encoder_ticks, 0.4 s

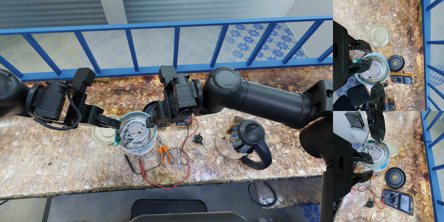R joints -90 -30 85 -103 -169 27 -70, 396 63 179, 7 33 -94, 21 -93 -32, 25. L joints 60 110 65 -109 160 57 48, 393 214 180, 15 -31 -94, -19 -94 28, 26. Camera 160 19 747, 47 0 -88, 1 -100 0
1020,1710,3018,881,120,2358,1252,25,2726,3299,2790,809,3868,2701,2596,26

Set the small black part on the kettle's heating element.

982,1687,2980,900,91,2374,1248,51,2654,3326,2810,801,3933,2734,2643,37
